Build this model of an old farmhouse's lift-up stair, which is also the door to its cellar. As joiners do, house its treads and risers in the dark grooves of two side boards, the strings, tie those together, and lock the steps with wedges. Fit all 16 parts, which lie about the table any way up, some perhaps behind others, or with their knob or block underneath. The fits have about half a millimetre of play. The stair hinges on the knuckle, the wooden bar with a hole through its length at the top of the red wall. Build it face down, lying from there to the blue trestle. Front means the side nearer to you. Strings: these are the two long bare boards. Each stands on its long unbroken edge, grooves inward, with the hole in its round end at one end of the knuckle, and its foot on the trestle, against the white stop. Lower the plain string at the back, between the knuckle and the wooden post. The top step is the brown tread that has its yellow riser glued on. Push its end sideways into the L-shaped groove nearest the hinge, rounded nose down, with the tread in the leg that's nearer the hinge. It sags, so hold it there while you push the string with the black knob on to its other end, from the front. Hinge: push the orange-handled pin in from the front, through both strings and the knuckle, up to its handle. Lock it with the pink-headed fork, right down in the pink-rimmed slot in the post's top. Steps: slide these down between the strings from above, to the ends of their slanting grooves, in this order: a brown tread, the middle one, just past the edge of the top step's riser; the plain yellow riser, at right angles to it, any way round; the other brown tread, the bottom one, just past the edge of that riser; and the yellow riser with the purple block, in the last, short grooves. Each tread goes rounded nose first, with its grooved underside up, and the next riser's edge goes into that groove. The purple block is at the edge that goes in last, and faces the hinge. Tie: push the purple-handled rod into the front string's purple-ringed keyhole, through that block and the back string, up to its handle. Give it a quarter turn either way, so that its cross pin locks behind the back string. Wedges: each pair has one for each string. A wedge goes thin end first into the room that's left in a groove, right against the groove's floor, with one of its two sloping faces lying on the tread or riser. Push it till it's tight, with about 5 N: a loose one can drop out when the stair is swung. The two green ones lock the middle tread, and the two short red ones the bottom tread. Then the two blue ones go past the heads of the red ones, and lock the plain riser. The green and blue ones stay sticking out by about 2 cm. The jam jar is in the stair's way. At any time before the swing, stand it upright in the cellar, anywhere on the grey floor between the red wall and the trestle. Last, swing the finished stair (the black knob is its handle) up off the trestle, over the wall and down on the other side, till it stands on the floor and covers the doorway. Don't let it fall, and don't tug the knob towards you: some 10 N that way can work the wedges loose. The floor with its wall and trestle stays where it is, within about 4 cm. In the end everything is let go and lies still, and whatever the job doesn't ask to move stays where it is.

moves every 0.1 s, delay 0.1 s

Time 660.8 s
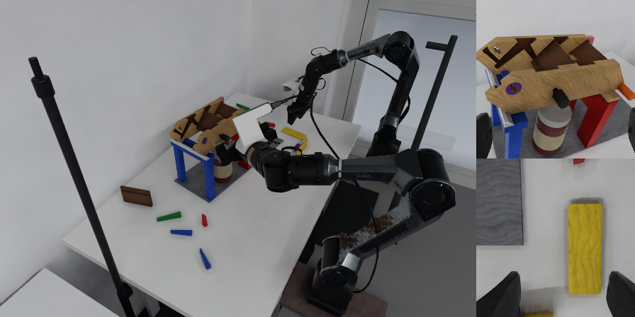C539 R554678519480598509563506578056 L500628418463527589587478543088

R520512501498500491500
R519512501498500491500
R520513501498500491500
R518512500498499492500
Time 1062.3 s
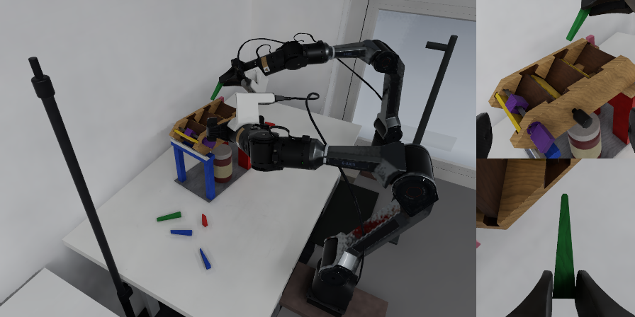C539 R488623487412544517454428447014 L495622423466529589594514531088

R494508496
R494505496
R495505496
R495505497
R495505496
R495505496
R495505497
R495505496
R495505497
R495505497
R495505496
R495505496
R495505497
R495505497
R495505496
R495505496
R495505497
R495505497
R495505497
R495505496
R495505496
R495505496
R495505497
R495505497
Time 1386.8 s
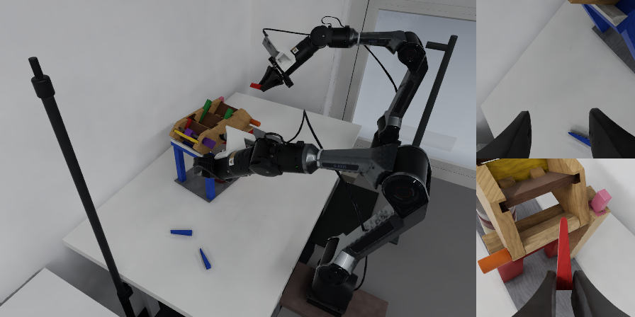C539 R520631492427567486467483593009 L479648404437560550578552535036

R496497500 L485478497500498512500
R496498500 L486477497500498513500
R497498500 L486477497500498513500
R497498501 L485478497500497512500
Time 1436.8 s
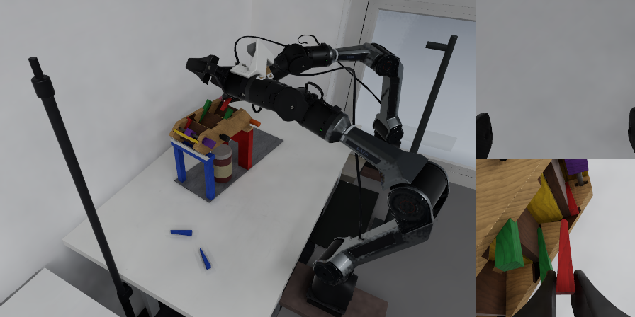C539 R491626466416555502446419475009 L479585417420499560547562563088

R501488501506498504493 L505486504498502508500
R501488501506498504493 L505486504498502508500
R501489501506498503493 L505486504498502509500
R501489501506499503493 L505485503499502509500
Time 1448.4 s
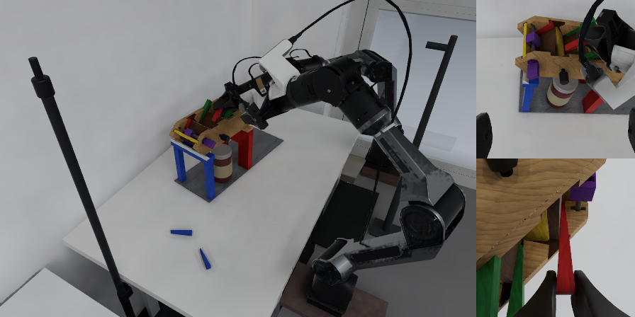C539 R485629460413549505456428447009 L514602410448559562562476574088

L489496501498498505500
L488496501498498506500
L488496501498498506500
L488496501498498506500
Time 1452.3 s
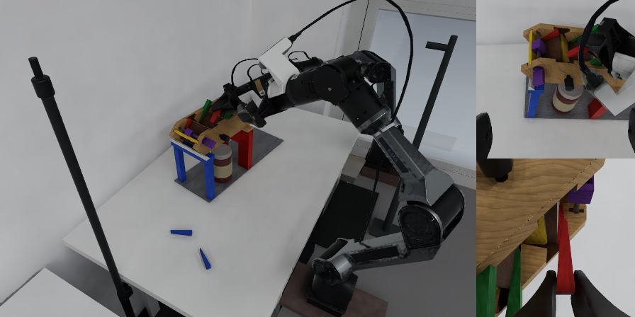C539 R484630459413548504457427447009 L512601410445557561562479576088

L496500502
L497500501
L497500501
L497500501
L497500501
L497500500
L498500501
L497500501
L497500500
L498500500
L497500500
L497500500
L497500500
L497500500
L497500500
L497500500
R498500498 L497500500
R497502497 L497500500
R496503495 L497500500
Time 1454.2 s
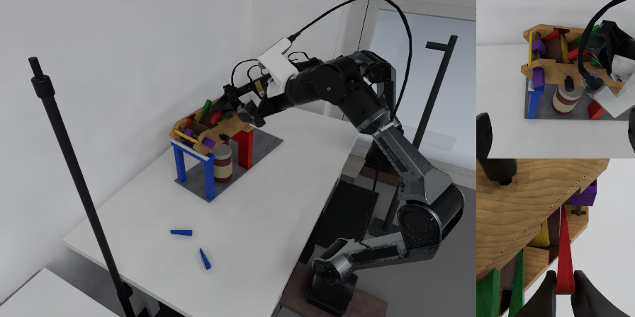C539 R484631459413549504457427447009 L512601410445557561562479576088

R495504495 L498500500
R494505495
R494505495
R495505495
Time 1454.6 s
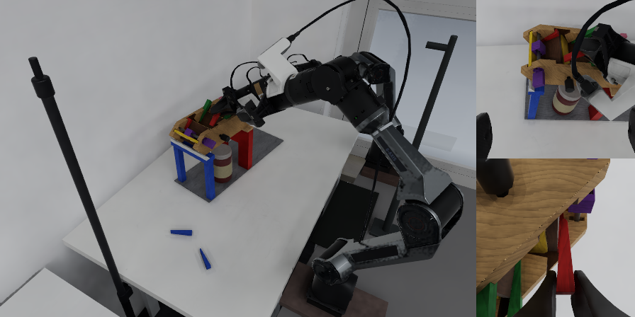C539 R483632457413549504457427447009 L511601410445557561562479576088

R496505494
R497505494
R497505494
R497504494
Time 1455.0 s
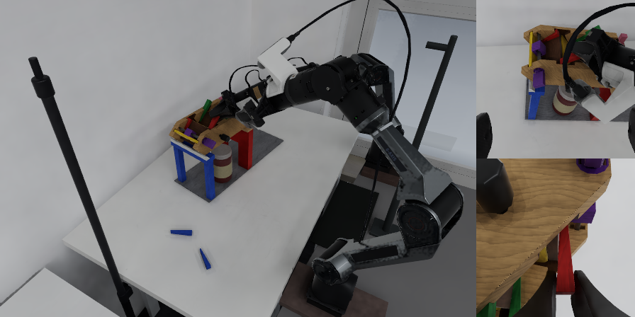C539 R482634455413549504457427447009 L511601410445557561562479576088

R497505495
R496505494
R495506493
R496505494
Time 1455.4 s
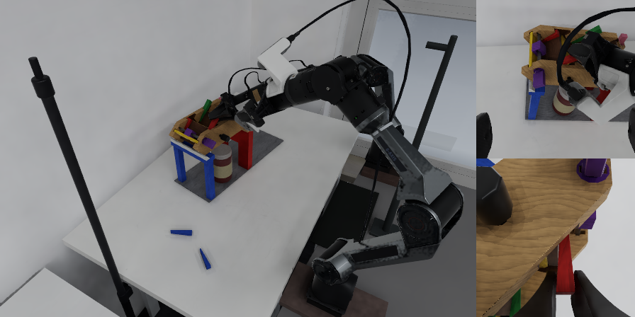C539 R482635454413548505457427447009 L511601410445557561562479576088

R497503495
R498501497
R499500497
R499500498
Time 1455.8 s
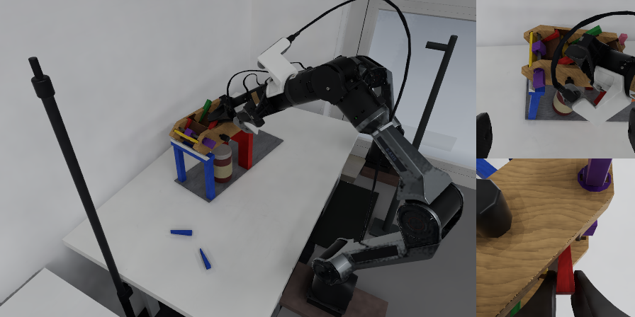C539 R481636454413548505457427447009 L511601410445557561562479576088

R499500498
R499500498
R499500498
R499500497
R499500498
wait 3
R500500499500500499514
R500500499500500499507
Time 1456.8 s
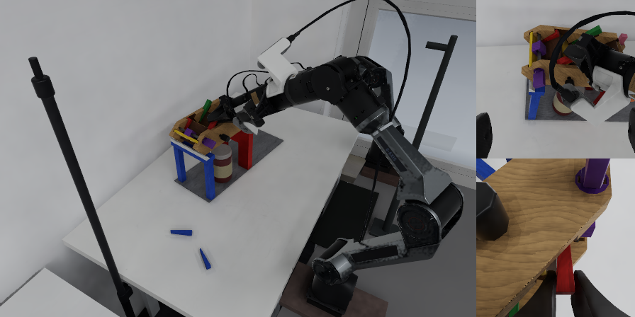C539 R481635453413548504457427447010 L511601410445557561562479576088

hold
R501503503
R501504504
R501504504
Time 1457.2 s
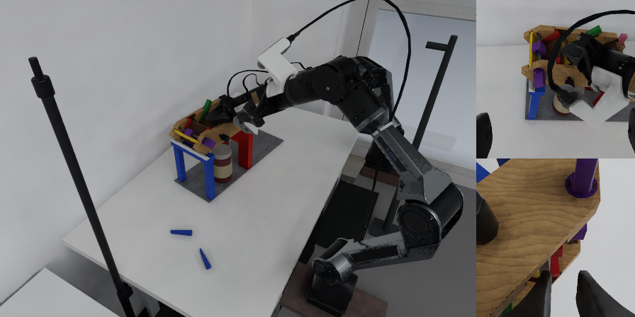C539 R481635452412548503458426447015 L511601410445557561562479576088

R501504504
R504502504
R507500504
R510498503
R512494503
R518488502
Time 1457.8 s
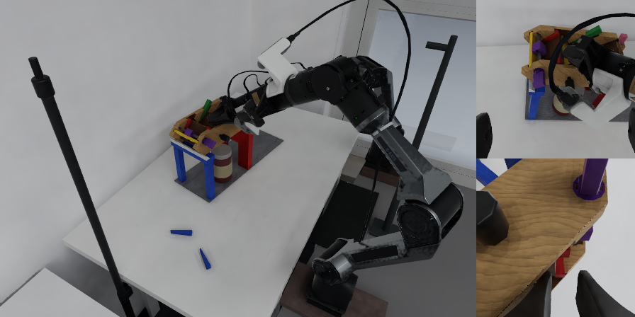C539 R483635452413549504457427447015 L511601410445557561562479576088

R523485502
R518487502
R510492503
R504497504
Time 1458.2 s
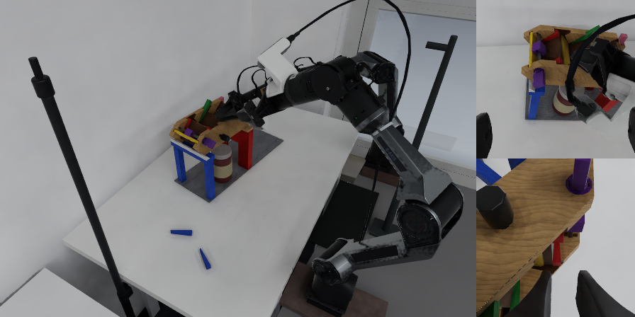C539 R488631451413549503457426447015 L511601410445557561562479576088

R503500504
R502500504
R502500504
R502499504
R502499504
R502499504
R502499505
R502499505
R502499504
R502499504
R502499504
R502499504
R502499504
R502499504
R501499504
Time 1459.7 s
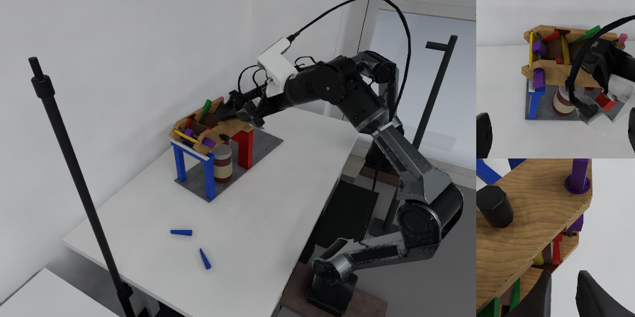C539 R488631452413549503457427447015 L511601410445557561562479576088

R501499503
hold
hold
hold
R500498502495502499485
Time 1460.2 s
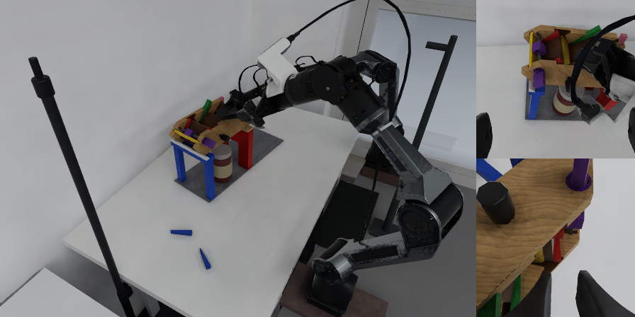C539 R488631452413549504457427447015 L511601410445557561562479576088

R500497502491504499485
R499494503485507499500
R498490504480508499500
R498487505477509499500
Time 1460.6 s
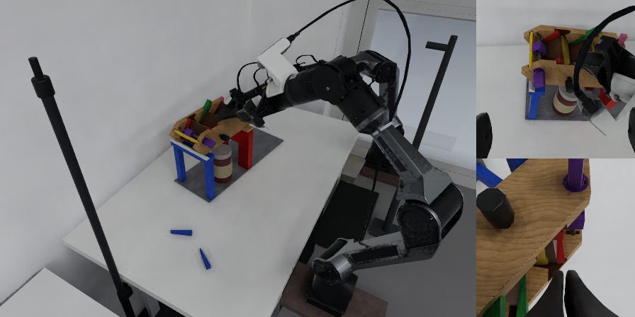C539 R489630452414551503453423458000 L511601410445557561562479576088

R498488505476509499500
R498487504475509499500
R498486502474509499500
R498484501474508499500
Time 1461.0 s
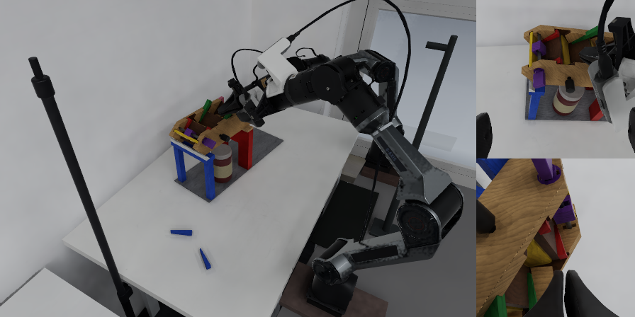C539 R489628453415553500448417482000 L511601410445557561562479576088

R498484500474508499500
R499484499473507499500
R499483497473507499500
R499482496473506500500
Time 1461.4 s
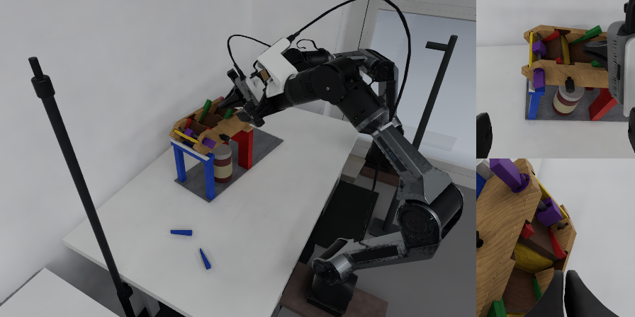C539 R489624452417555494445417508000 L511601410445557561562479576088

R499479495473506500500
R499478495472506500500
R499477494472505500500
R499476493471505500500
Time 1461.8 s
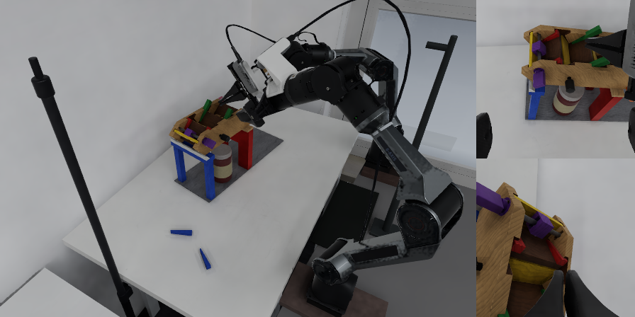C539 R489620451417554487445424533000 L511601410445557561562479576088

R500475492471504499500
R500474492471504499500
R500474492471503499500
R500476491471503498500
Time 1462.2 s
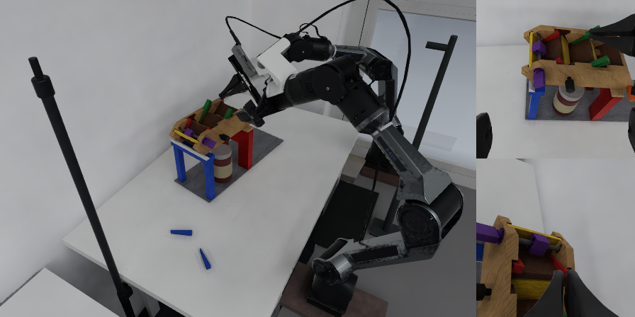C539 R490614449418552478445437554000 L511601410445557561562479576088

R499478491470503498500
R499481491470503496500
R497484492471502495500
R496490494471502493500
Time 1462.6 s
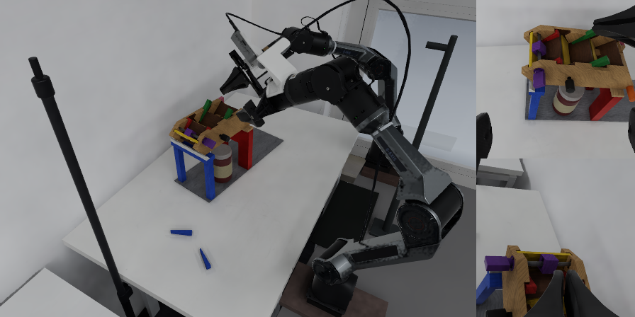C539 R491609447419550469445453569000 L511601410445557561562479576088

R493498495472502491500
R490508496472502489500
R489514497473502488500
R487521501476503487500
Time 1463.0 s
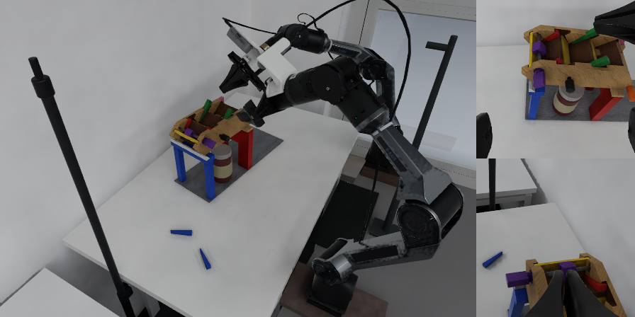C539 R491610447423550460444477580000 L511601410445557561562479576088

R487525502480502487500
R488526503484502488500
R491518501487501491500
R493512500488501494500
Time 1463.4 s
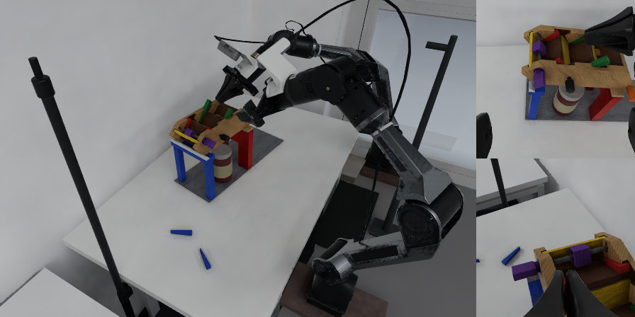C539 R488620450430556456446498584000 L511601410445557561562479576088

R494508499488501495500
R494506498488501495500
R494508498488501495500
R495508498489501495500
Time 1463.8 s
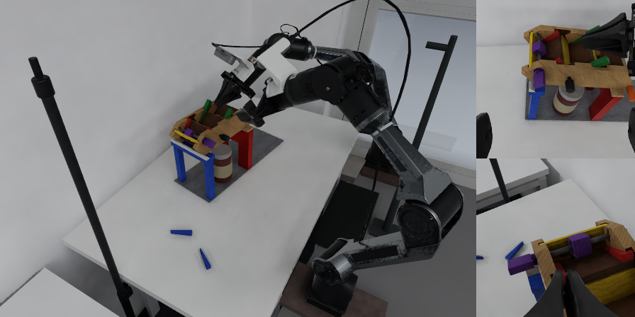C539 R487623451431557455447503585000 L511601410445557561562479576088

R495505497490500496500
R496505497490500496500
R496505497490500496500
R496501496490500498500
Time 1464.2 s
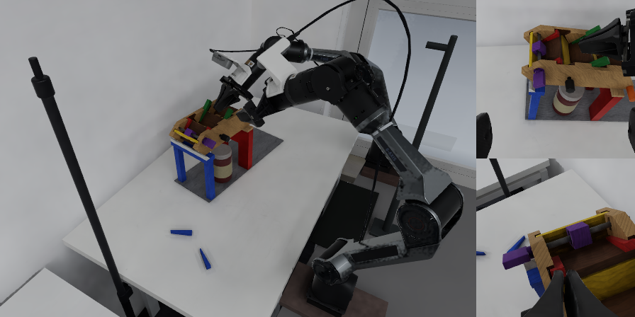C539 R486626452434559454448508585000 L511601410445557561562479576088

R497498495491500499500
R497496495491500500500
R497496495492500500500
R498496495492500500500
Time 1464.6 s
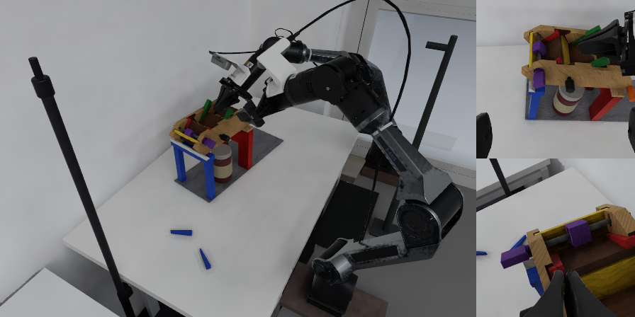C539 R486627452434559453449510585000 L511601410445557561562479576088

R497496495492500500500
R497496495492500500500
R497495495492500500500
R497495495492500500500
R497495495492500500500
R497495495492500500500
R497495495492500500500
R498495495493500500500
R498495496495500501500
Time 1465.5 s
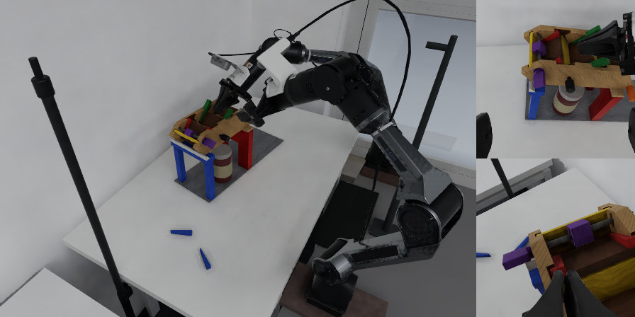C539 R486627452435558451449514585000 L511601410445557561562479576088

R499495497497500501500
R499496498
R499496498
R499496498
R499496498
R499496498
R499496498
R499497499
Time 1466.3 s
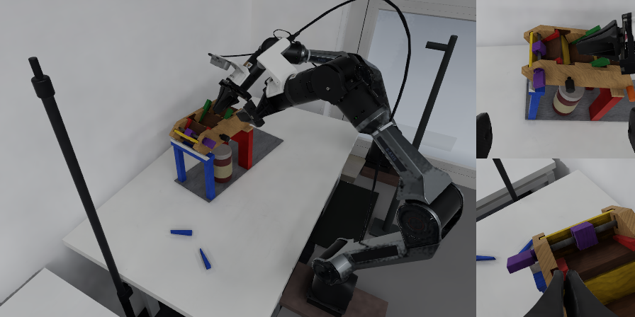C539 R486627451435557450449515584000 L511601410445557561562479576088

R499498499
hold
hold
hold
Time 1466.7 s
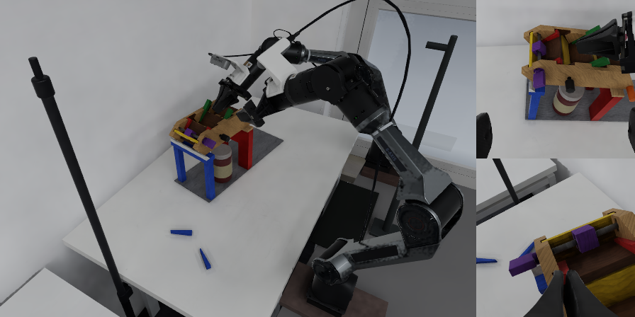C539 R485626451434556449449516584000 L511601410445557561562479576088

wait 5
R500504501499500499500
R499507502498500497500
R499509503498501496500
R499512504498501495500
R500511503497500495500
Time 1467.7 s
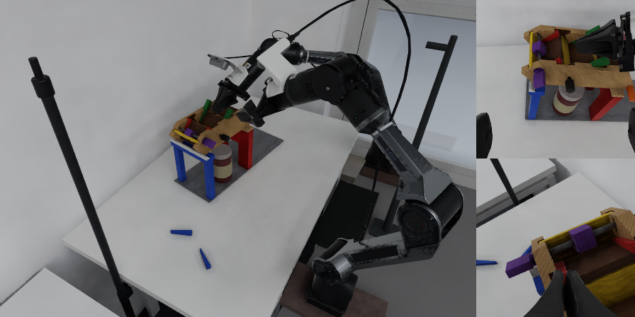C539 R484628452435556449450519585000 L511601410445557561562479576088

R501511502497500495500
R502508501498499496500
R503506499499499497500
R504504499499499497500
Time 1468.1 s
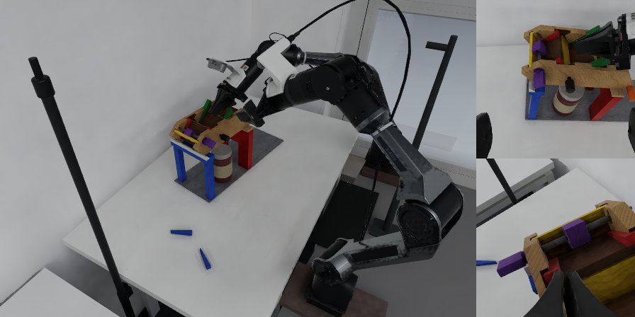C539 R484630453435556449452522585000 L511601410445557561562479576088

R504503498
R504503499
R504503499
R504503499
R504503498
R504503498
R504503499
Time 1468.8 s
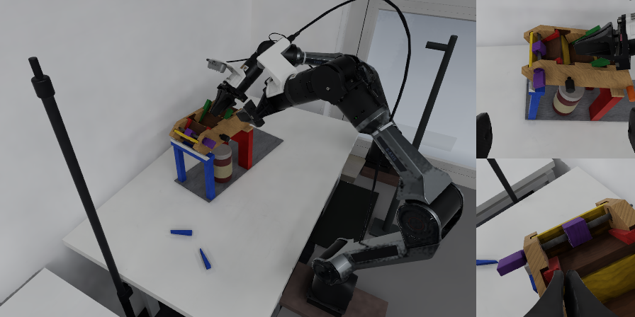C539 R484630453436557448452523585000 L511601410445557561562479576088

R503502499
R503502499
R503502499
R503502499
R503502499
R503502499
R503502499
R502502499
R502501500
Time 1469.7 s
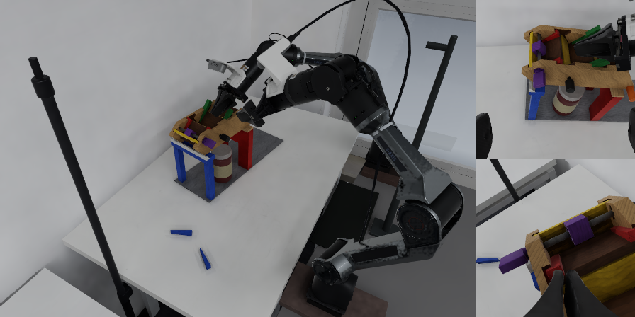C539 R484630452437557448452524584000 L511601410445557561562479576088

R501501500
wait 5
R499502501501500501500
R496503501502500501500
R496501501
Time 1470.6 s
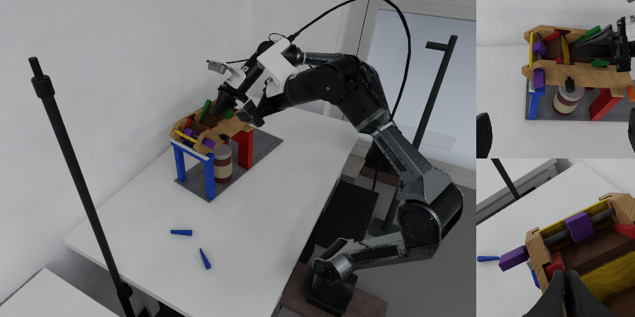C539 R485631452437558448452524584000 L511601410445557561562479576088

R497499501
R498499501
R498498501
R498498501
R498498501
R498498501
R498498501
R498499501
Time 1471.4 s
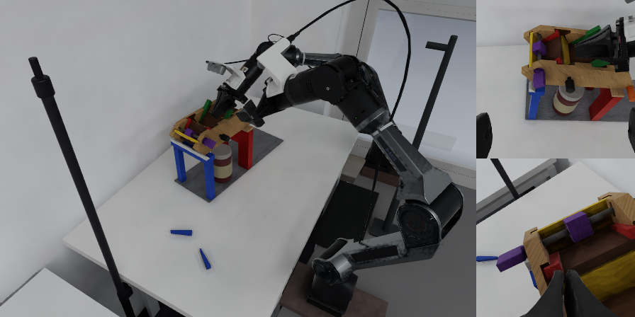C539 R484631453437558448451523584000 L511601410445557561562479576088

hold
hold
hold
hold
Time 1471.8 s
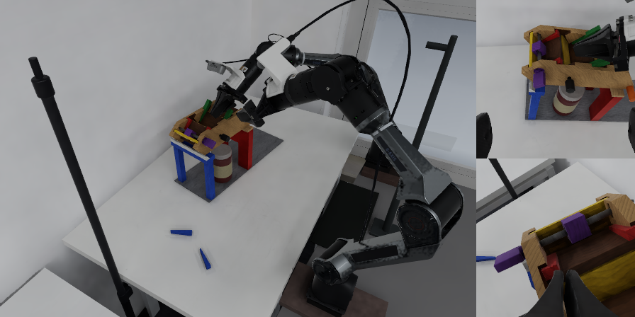C539 R484631453437558448451522584000 L511601410445557561562479576088

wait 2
R499500498
R498502497
R497503496
R496504495
R496504494
R497503493
R497503493
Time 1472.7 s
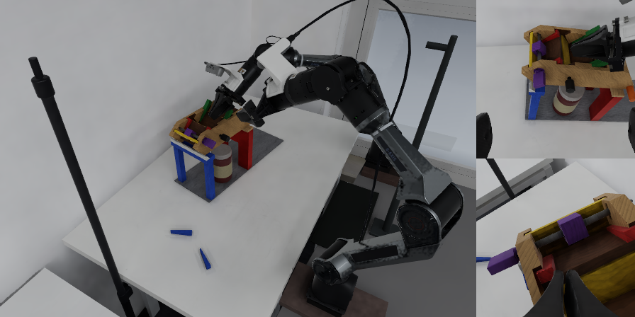C539 R482633452437558449451522585000 L511601410445557561562479576088

R497503493
R497503493
R497503493
R497502493
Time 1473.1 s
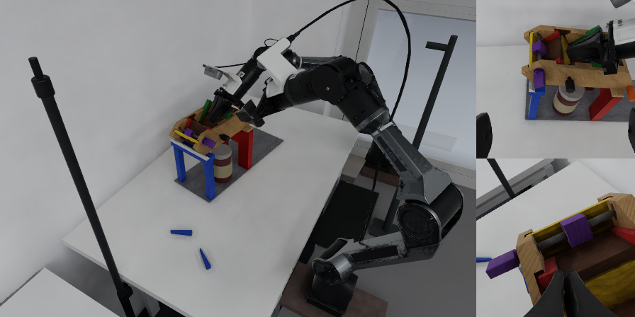C539 R482635451437558449451522585000 L511601410445557561562479576088

R497502493
R498502493
R498502493
R498502493
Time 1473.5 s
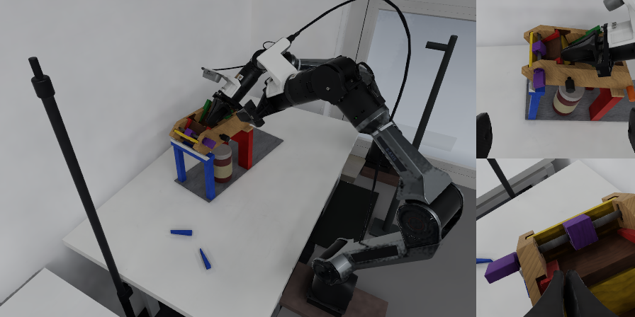C539 R481636449437558449451522585000 L511601410445557561562479576088

R497503493
R498502494
R499499496
R500499496
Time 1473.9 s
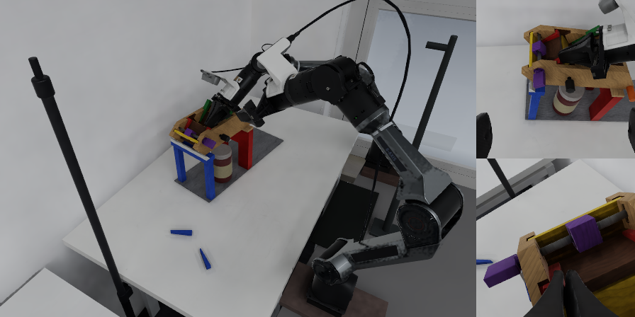C539 R480637448437558449451522585000 L511601410445557561562479576088

R500499497
R500499497
R500499497
R500499496
R500499496
R500500497
R500499497
R500499496
R500499496
R501500497
R501500497
R501503496
R501506495499499499500
